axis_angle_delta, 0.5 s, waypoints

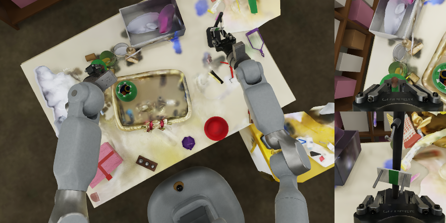R 749 -501 51, 81 -8 -58, -10 -100 0, 37. L 786 -1 238, 49 -20 -85, -87 -19 -46, 13. Camera 469 -108 1263, 5 -3 -100, -47 -88 0

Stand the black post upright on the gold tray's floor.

right position: 1.1 -0.1 -0.8; rotation: -0.07 -0.65 0.75 0.7; gripper: 3.2
left position: 0.0 0.0 0.0; gripper: 0.0
